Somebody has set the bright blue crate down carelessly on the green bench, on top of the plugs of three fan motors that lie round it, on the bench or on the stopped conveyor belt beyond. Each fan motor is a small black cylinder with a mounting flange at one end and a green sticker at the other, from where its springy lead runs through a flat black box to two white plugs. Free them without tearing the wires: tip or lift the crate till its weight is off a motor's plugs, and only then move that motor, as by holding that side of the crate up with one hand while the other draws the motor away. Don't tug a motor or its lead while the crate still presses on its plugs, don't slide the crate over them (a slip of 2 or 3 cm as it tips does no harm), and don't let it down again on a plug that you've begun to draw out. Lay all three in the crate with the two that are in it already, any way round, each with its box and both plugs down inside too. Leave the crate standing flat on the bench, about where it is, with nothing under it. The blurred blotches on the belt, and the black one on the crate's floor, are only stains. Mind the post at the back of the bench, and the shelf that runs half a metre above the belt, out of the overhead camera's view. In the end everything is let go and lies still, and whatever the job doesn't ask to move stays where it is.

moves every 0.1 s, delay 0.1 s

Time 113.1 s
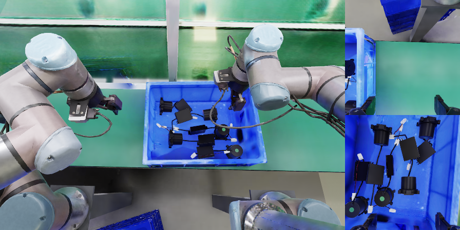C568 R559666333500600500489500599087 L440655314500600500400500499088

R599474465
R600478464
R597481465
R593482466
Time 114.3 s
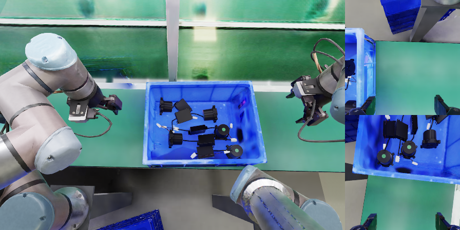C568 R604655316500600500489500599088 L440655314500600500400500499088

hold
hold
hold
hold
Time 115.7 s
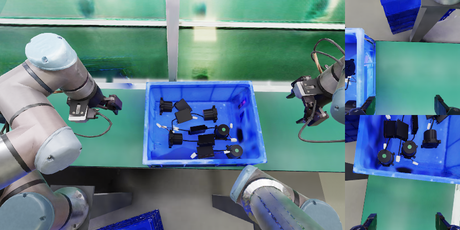C568 R604655316500600500488500599088 L440655314500600500400500499088

done
